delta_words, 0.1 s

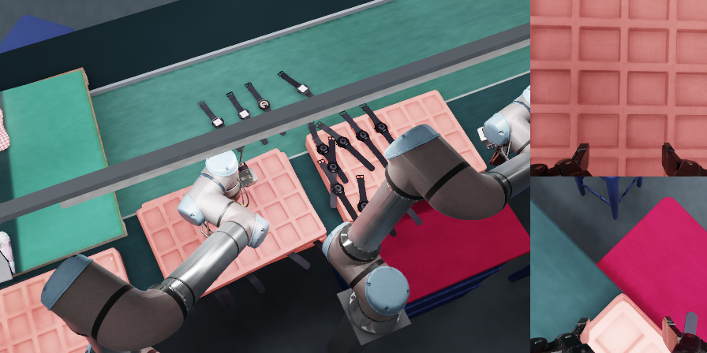R 712 1480 826, 0 100 1, -39 1 -92, 76. L -106 1487 636, 0 100 0, 45 0 -89, 77. Camera 1622, 0 89 45, 100 0 0

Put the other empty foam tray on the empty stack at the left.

R right 0 tipaway 0 open 1 L down 6 tipaway 0 close 40
